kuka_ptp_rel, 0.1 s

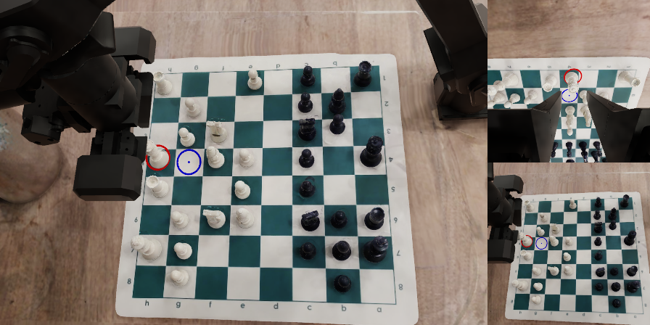R joints 10 119 99 -71 1 11, 391 67 81, 0 -1 -100, -2 -100 1, 32. Camera 204 282 575, 12 -34 -93, -99 -1 -13

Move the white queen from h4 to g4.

PTP_REL {A1 0.04, A2 0.19, A3 -1.61, A4 1.91, A5 -0.03, A6 0.04}
GRIP(32.1)
